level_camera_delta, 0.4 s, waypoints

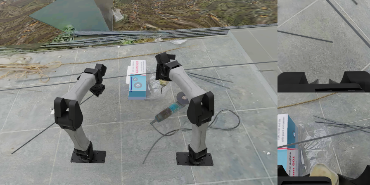R 145 772 635, 12 78 61, 99 -3 -16, 60. L -280 824 560, -38 89 26, 55 -1 84, 24. Camera 946, -2 82 57, 100 3 0

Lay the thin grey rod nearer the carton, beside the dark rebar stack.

R374510526504447503485 L389514456498439497499
